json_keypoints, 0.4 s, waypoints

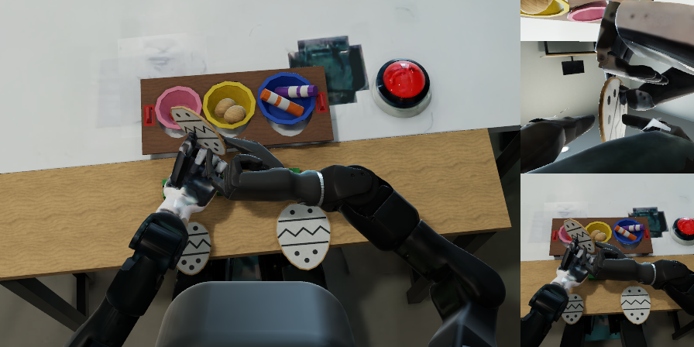R 471 68 200, 77 62 -14, -62 78 7, 25, tips -30 104 170, -35 150 183, -33 98 111, -53 109 113, -68 107 107. L 499 102 187, 52 -30 80, 76 -26 -59, 0, tips -25 138 115, -18 167 117, -5 129 78, 15 132 75, 29 136 74. Camera 20 3 1215, 37 0 -93, 0 -100 0
{"right": {"points": [378.7, -7.2, 216.2, 485.1, 50.0, 198.0, 457.1, 85.2, 201.2], "thumb": [-30.3, 104.1, 170.0], "index": [-35.4, 150.0, 183.2], "middle": [-32.9, 97.9, 111.4], "ring": [-52.6, 109.3, 112.9], "little": [-67.7, 107.3, 106.9]}, "left": {"points": [437.0, 137.7, 91.3, 507.0, 99.6, 181.5, 491.8, 104.9, 193.4], "thumb": [-24.8, 137.9, 114.5], "index": [-18.3, 167.5, 117.3], "middle": [-4.9, 128.5, 77.8], "ring": [14.7, 131.9, 74.8], "little": [28.8, 135.5, 73.7]}}

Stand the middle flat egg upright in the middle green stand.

{"right": {"points": [332.0, -88.8, 211.1, 432.4, -34.6, 165.2, 405.8, 6.7, 187.4], "thumb": [-30.4, 103.5, 170.2], "index": [-35.5, 151.2, 183.4]}, "left": {"points": [455.6, 150.0, 109.2, 505.5, 101.3, 207.3, 487.3, 102.8, 215.3], "thumb": [-24.9, 137.3, 114.8], "index": [-18.3, 167.8, 117.4]}}
